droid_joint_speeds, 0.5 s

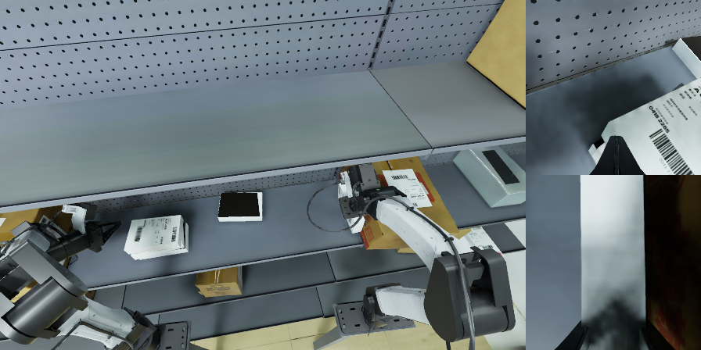R joints 3 74 46 -36 11 -4, 300 -325 100, 45 -17 -87, 3 -98 20, 26. L joints 48 93 57 -48 62 65, 301 420 133, 68 -56 -47, -48 -83 28, 0. Camera -96 -7 807, 62 -4 -78, -10 -99 -2

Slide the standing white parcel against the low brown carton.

[0.00, 0.00, -0.02, 0.02, 0.00, 0.00, 1.00, 0.00, 0.00, 0.00, 0.00, 0.00, 0.00, 1.00]
